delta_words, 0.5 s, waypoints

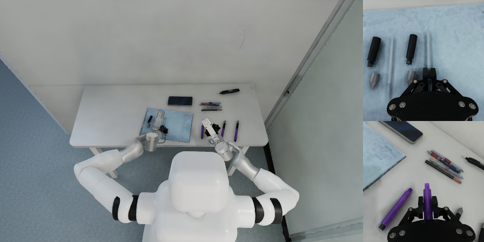R 179 1106 676, -15 46 88, 82 -44 37, 14. L -104 1156 696, 15 64 75, 98 0 -20, 4. Camera 1179, 1 84 54, 100 -1 0

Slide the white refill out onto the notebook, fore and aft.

R right 30 down 32 tipnear 4 cw 25 tipleft 19 close 14 L down 1 near 1 tipaway 0 close 4
